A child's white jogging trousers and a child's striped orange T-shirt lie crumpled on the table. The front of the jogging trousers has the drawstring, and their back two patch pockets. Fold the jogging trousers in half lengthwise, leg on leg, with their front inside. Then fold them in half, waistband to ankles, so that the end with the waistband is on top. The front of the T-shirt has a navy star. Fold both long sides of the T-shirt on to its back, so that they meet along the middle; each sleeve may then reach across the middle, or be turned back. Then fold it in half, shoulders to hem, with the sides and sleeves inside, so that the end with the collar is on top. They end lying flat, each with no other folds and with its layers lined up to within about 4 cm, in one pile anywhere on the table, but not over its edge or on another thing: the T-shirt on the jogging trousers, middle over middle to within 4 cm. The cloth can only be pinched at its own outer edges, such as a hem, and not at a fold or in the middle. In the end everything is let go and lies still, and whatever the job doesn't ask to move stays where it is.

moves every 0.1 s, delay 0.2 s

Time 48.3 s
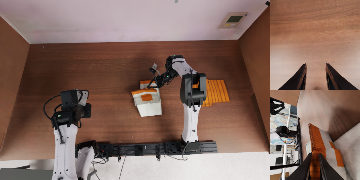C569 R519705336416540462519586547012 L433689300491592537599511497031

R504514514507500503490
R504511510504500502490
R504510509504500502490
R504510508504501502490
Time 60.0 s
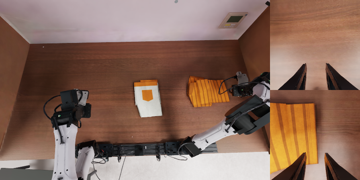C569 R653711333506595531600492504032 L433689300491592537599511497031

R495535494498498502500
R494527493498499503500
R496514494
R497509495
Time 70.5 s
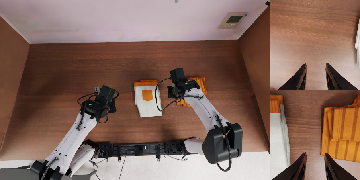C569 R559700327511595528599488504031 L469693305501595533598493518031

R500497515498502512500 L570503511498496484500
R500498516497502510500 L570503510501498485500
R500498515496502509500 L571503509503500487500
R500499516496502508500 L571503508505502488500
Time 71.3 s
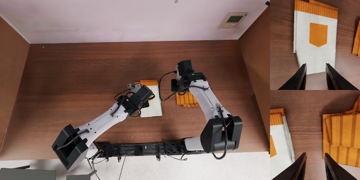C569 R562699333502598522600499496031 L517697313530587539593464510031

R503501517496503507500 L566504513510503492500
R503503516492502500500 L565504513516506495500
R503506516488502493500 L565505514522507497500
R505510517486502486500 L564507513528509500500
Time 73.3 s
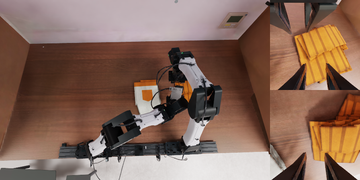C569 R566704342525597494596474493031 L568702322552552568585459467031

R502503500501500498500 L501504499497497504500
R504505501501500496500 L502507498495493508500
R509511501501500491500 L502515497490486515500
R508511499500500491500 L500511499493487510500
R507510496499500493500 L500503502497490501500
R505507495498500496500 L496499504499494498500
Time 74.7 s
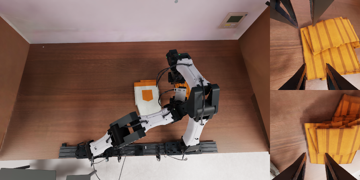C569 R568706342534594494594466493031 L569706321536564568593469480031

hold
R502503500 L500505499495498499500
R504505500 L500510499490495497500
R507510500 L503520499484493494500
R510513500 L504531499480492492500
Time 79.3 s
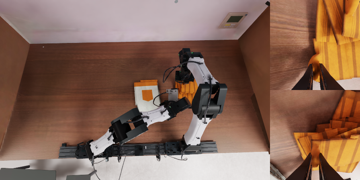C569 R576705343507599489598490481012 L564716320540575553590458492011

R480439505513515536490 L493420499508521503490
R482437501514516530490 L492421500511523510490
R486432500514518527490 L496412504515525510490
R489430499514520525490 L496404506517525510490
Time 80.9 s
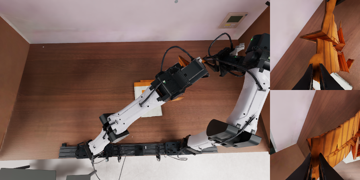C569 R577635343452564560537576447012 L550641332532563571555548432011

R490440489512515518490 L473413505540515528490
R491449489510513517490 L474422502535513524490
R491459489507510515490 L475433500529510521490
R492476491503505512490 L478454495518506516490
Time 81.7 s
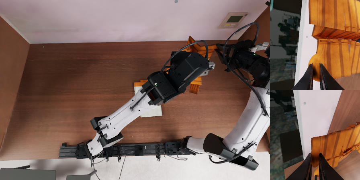C569 R577613342460545580510589455012 L546618338532536588512590458011

R494493495502498503490 L485472494504499497490
R494494496502498502490 L486473494504499496490
R495495496502498501490 L489478495503499496490
R496497497 L493488497502500497490
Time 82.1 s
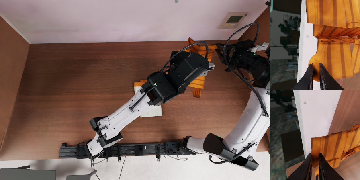C569 R576612341459543580508589456012 L545615337531535588512591460011

L500498501
L503506502
R501502501 L505511503
R501503501 L505510502
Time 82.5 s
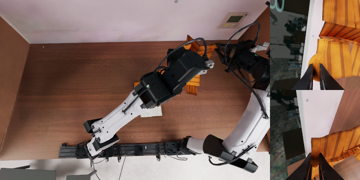C569 R575611340457542580508590457012 L542609336532530590516592463011

R501502501 L505510502
R501502501 L504507502
R501502501 L504506502
R501502501 L504504501
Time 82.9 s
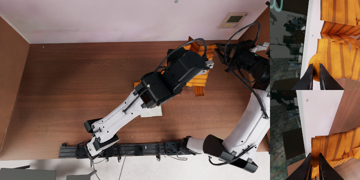C569 R575611340457542580508590457012 L542611336532532589515592463011

R501502501 L504503501
R501502501 L503503501
R501502501 L503503501
R501502501 L503503501
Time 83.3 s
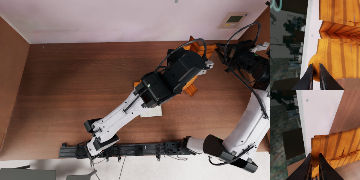C569 R575611340457542580508590457012 L542611336532532590515592463011

R500502501 L502503501
R501502501 L502502500
R501502501
R500502501
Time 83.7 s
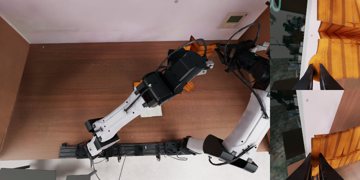C569 R575611340457542580508590457012 L543612337531532589514592462011

R500502501
R500502501
hold
hold
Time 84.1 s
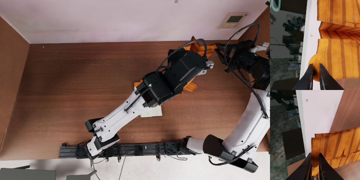C569 R575611340457542580508590457012 L543612337531532589514592462011

hold
hold
hold
hold
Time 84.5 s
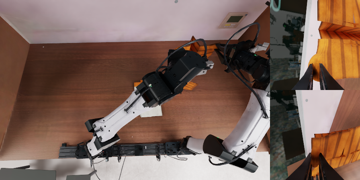C569 R575612340457542580508590457012 L543612337531532589514592462011

hold
hold
hold
hold
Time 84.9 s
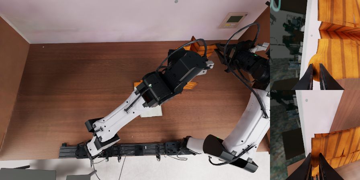C569 R575612340457542580508590457012 L543612337531532589514592462011

hold
hold
hold
hold
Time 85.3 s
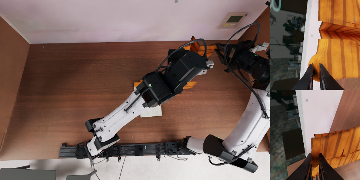C569 R575612340457542580508590457012 L542612337531532589514592462011

hold
hold
hold
hold
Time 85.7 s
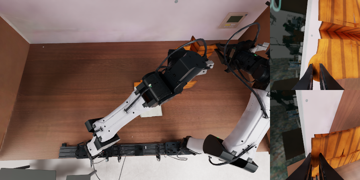C569 R575612340458542580508590457012 L542612337531532589514592462011

hold
hold
hold
hold
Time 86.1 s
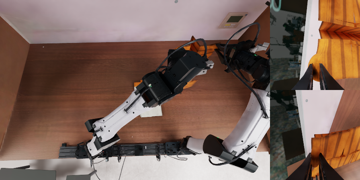C569 R575612340458542580508590457012 L542612337531532589514592462011

hold
hold
hold
hold
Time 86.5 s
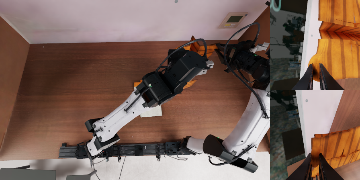C569 R575612340458542580508590457012 L542612337531532589514592462011

hold
hold
R498496503502502501490 L492496505502501501490
R495492506503503501490 L484491509503503502490
R488485509504507503490 L469484516506505505490
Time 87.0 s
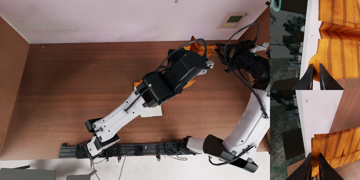C569 R576611341458541581508590458012 L543612337532531589515592463011

R481477510506509504490 L454473521509507506490
R480473509506512505490 L447465522512510506490
R482472507506514506490 L448465520513512507490
R483473507506516506490 L452471515512514509490
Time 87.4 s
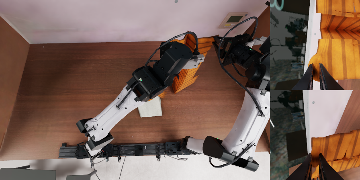C569 R571607347462535586506593465012 L532607345534526590512594468011

R484474506507517506490 L455477512512515511490
R484478501506516505490 L458483503510514509490
R486482496505514504490 L460486495507513507490
R485484492504512503490 L462488485505511506490
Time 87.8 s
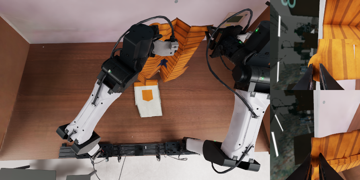C569 R562600352469527591499596472012 L514598352540519590504598478011

R484486490504510503490 L462489481505510504490
R484488491505510503490 L463495481504509504490
R485490492505510503490 L464498484504509504490
R490495496504509502490 L474503493503508503490
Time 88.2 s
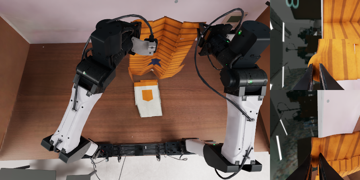C569 R554597351475523594496597475012 L499594349546517587499598482011

R496498501502508501490 L484506500503507503490
R502500505501506501490 L494511506501506503490
R503501509501505501490 L498513510501504503490
R502505511500503501490 L499512510501503502490
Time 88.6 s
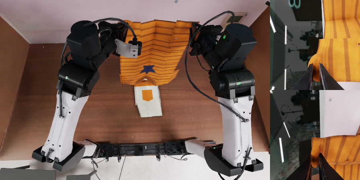C569 R550597352480520596494597478012 L492595349550515585497599484011

R500509511 L499515512500502502490
R500506506 L499515510499501503490
R501502502 L499513508499501503490
L499512507499500503490
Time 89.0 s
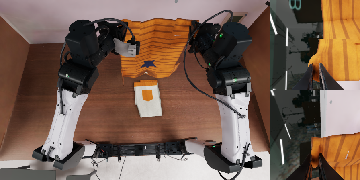C569 R550599355482521596494597478012 L492595350552513584498599486011

L499512507
L499512507
L499512507
L499510506
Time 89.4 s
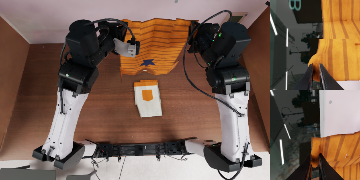C569 R550599356482521596494597478012 L492595350552513584497599486011

L499506504
L499503502
hold
hold
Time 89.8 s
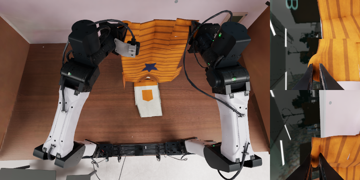C569 R551599356483520596493597478012 L492598352552515584495599485011

hold
hold
hold
hold
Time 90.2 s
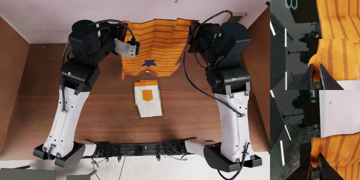C569 R551599356483520596493597478012 L492598352551515584495599485011

hold
hold
hold
hold
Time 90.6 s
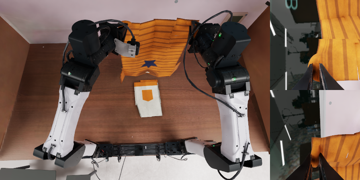C569 R551599356483520596493597478012 L492598352552515584495599485011

hold
hold
hold
hold
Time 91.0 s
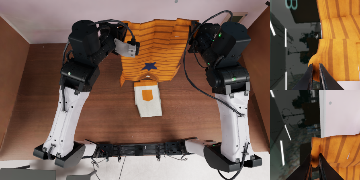C569 R551599356483520596493597478012 L492598352552515584495599485011

hold
hold
hold
hold
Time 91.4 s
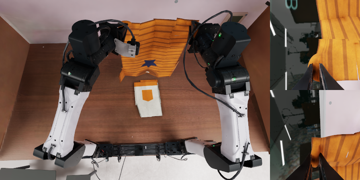C569 R550599356483520596493597478012 L492598352552515584495599485011

hold
hold
hold
hold
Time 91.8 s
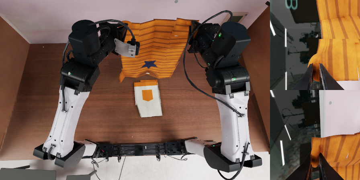C569 R550599356483520596493597478012 L492598352552515584495599485011

hold
hold
hold
hold
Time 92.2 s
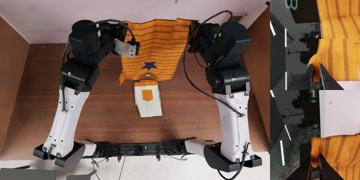C569 R550599356483520596493597478012 L492598352552515584495599485011

hold
hold
hold
hold
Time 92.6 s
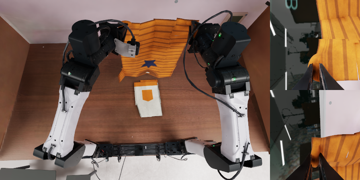C569 R550599356483520596493597478012 L492598352552515584495599485011

hold
hold
hold
hold
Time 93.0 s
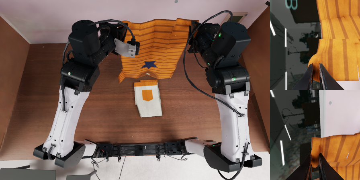C569 R550599355483520596493597478012 L492598352552515584495599485011

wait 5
R499498526503501500490 L499498526502501499491
R498496552506501500490 L498497551505501499491
R497504577505501500490 L499502577506500499491
R498515589503501499490 L502514586505501500490
R501519570 L503519567503502501491
R505518548500501499490 L502519544
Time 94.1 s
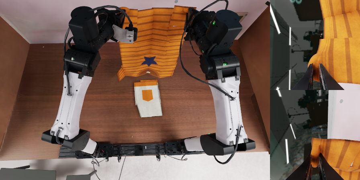C569 R547598375483512598491599486012 L490597373550508586498600492011

R506523517496500499490 L504524514497502501491
R506529500493500500490 L504529496493502501491
R506555487485500499490 L504555483484502501491
R507571478480500499490 L504567473479502500491
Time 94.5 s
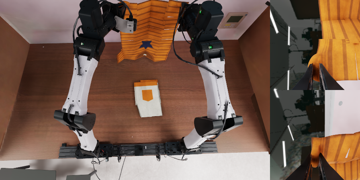C569 R547608386484517597492598482012 L490608383551513585497599487011

R507573467479500500490 L504567463478502499491
R506572461478500501490 L506564457478502498491
R506554453480500501490 L507548449480501498491
R505537448483500502490 L509533442481501498491
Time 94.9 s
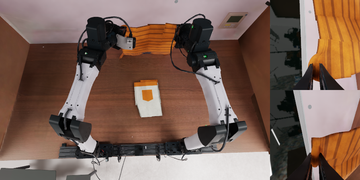C569 R549634376485541590495591458012 L488634374550535579496592461011

R505518442487501502490 L511515435484502498491
R504509438489501502490 L510506433486501498491
R502513439488500502490 L508510435486500498491
R501521442487500502490 L507519439485500499491
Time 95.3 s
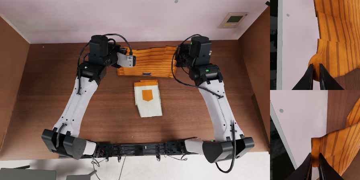C569 R551644356485557581496581442012 L490644354552550569497582443011

R501535448486501502490 L505533445484499499491
R500543453485501501490 L505542450483499500491
R500551456484501501490 L505550452482499500491
R501554457484501501490 L505553454483499501491
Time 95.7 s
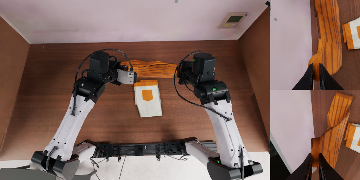C569 R551652337485568572496572431012 L491652334554559560498572430011

R501557457484501501490 L504555454483499501491
R501557457484501501490 L504555455484499501491
R501557457485501501490 L504554456486500500491
R501557456485501501490 L504553457488500500491
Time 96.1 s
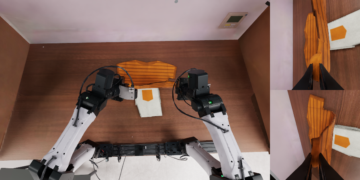C569 R552670322485578560496561421012 L492670318553570548499557418011

R500555456486501501490 L504551457489500500491
R500553456486501501490 L504550457490500500491
R501551457487502501490 L503548458490499500491
R501549458487502501490 L502547458491499501491
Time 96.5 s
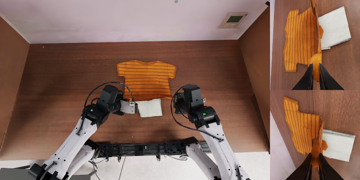C569 R553688308485585550497550413012 L493688304554574539499547412011

R501545460488502501490 L502541461492499501491
R501541462489502501490 L501538464493499502491
R501534467491502501490 L501531471494499502491
R502528472492502500490 L500527475495499502491
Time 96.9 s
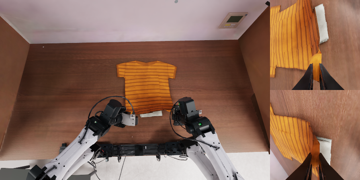C569 R553702295485590541498542409012 L493702291555577532498540408011

R502518482493502500490 L500517485497499502491
R502511489494502500490 L499509492
R502507493495502499490 L500504497
R502506493496502499490 L500503497
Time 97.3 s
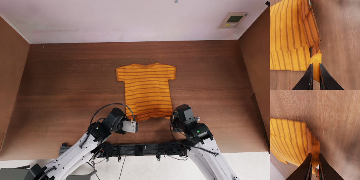C569 R553707290484591539497539408012 L494708285555578530499536407011

R502506494496502499490 L500503497
R503506494496502499490 L500504497
R503505496496502499490 L500503498
R502504497497501499490 L500503498
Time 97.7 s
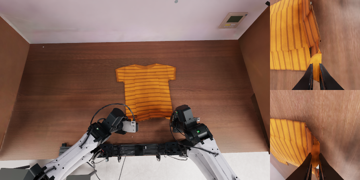C569 R553708289484591538496538408012 L494708285554578530500536407010

R502502498 L499502499
R501501499 L499502499
L499502499
L499502499
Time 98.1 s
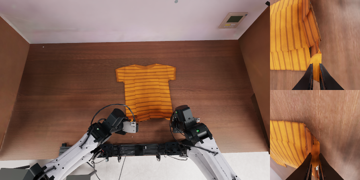C569 R553709288485592536496536407012 L494708285554579530499537407010

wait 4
R501500500500500500521 L500501500500500500523
R501500500500500500521 L500500500500500500523
R500500500500500500516 L500500500500500500516
hold
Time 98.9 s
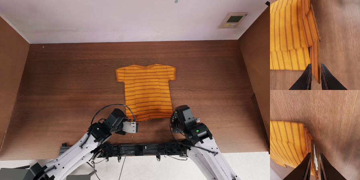C569 R553709288485592535496535407031 L493709285553579530499536407032

hold
hold
hold
hold
